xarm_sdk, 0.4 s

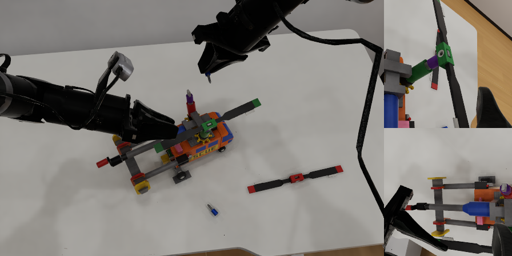R 406 -48 274, 8 52 -85, 26 -84 -48, 8. L 321 31 221, -11 -92 -38, -80 -15 59, 25. Camera 19 24 718, 51 -6 -86, -11 -99 0
right.set_servo_cartesian([406.4, -48.3, 273.6, -150.4, -11.6, 10.8])
right.set_gripper_position(65)
left.set_servo_cartesian([320.8, 30.9, 221.3, 122.7, -45.6, -31.7])
left.set_gripper_position(216)

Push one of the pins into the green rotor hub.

right.set_servo_cartesian([410.5, -29.1, 224.7, -150.0, -18.1, 19.3])
right.set_gripper_position(0)
left.set_servo_cartesian([320.7, 30.9, 221.3, 122.7, -45.4, -31.6])
left.set_gripper_position(211)
